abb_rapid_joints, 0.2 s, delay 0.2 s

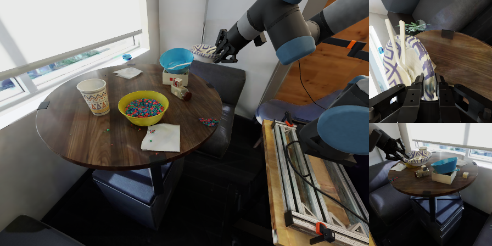R joints -210 -95 145 -181 -96 97, 446 -137 188, 51 -42 -75, -58 47 -66, 16. Camera 370 501 377, 21 -72 -66, -94 -34 8
MoveAbsJ [-210.4,-95.1,144.7,-181.0,-96.0,96.8], vmax, fine, tool0;
g_MoveTo 16.4;

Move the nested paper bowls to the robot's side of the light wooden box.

MoveAbsJ [-212.2,-98.6,148.7,-181.6,-95.2,95.8], vmax, fine, tool0;
g_MoveTo 16.5;
